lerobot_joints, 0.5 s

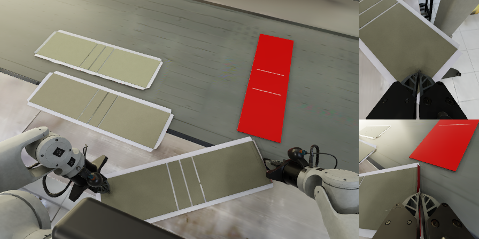R joints -76 -30 58 -96 52 39 25, 443 -212 19, 40 53 -75, 58 -78 -24, 0. L joints 150 -28 -115 -129 6 7 -66, 156 236 14, -5 -42 -91, -99 14 0, 0. Camera 91 -41 771, 45 19 -87, 38 -93 0
{"right_j1.pos": -76.2, "right_j2.pos": -29.7, "right_j3.pos": 57.7, "right_j4.pos": -95.7, "right_j5.pos": 52.4, "right_j6.pos": 39.3, "right_j7.pos": 24.9, "right_grip.pos": 0, "left_j1.pos": 149.5, "left_j2.pos": -28.1, "left_j3.pos": -114.7, "left_j4.pos": -129.0, "left_j5.pos": 6.4, "left_j6.pos": 6.7, "left_j7.pos": -65.8, "left_grip.pos": 0}

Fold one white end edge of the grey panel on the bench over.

{"right_j1.pos": -80.5, "right_j2.pos": -26.4, "right_j3.pos": 58.0, "right_j4.pos": -108.3, "right_j5.pos": 49.7, "right_j6.pos": 39.2, "right_j7.pos": 8.8, "right_grip.pos": 0, "left_j1.pos": 149.5, "left_j2.pos": -28.1, "left_j3.pos": -114.7, "left_j4.pos": -129.0, "left_j5.pos": 6.4, "left_j6.pos": 6.7, "left_j7.pos": -65.8, "left_grip.pos": 0}
